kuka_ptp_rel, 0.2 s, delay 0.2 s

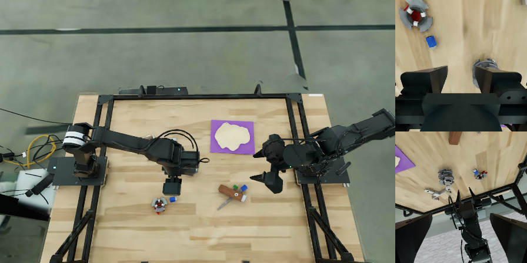R joints 22 58 61 -49 17 35, -56 -177 268, 2 72 -70, -94 26 24, 80. L joints -7 108 81 -58 3 -2, -39 93 99, -7 -8 -99, 100 -5 -6, 44. Camera -291 4 1042, 43 1 -91, -1 -100 -1

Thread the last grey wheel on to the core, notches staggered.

L: PTP_REL {A1 -4.33, A2 -1.69, A3 -5.38, A4 2.67, A5 3.06, A6 2.24}
L: GRIP(44.4)
